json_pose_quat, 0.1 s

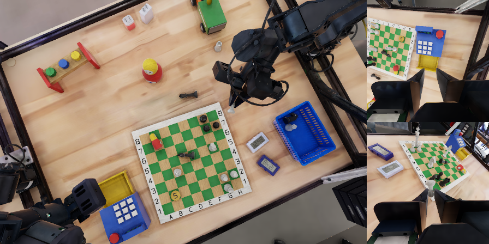R -59 -162 73, -43 60 -67, 58 76 30, 12. L -142 272 163, -15 -20 -97, -17 97 -18, 24. Camera -115 16 704, 10 -5 -99, -42 -91 0
{"right": {"position": [-0.059, -0.162, 0.073], "rotation": [0.313, -0.237, -0.884, -0.255], "gripper": 0.012}, "left": {"position": [-0.142, 0.272, 0.163], "rotation": [0.085, 0.079, -0.989, 0.097], "gripper": 0.024}}

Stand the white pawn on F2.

{"right": {"position": [-0.076, -0.149, 0.078], "rotation": [0.285, -0.156, -0.906, -0.272], "gripper": 0.000}, "left": {"position": [-0.142, 0.272, 0.162]}}
